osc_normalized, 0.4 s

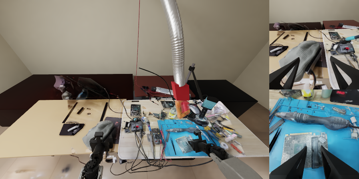R 447 -407 34, 63 13 -76, 19 -98 -1, 41. L 441 259 172, 92 3 -40, 3 -100 -2, 89. Base. Camera 152 63 812, 78 -2 -63, -2 -100 1

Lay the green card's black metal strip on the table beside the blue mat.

[0.001, -0.001, -0.087, -0.009, -0.005, 0.046, 0.07, 0.000, 0.000, 0.000, 0.000, 0.000, 0.000, -0.98, 0.000, 0.000, 0.000]
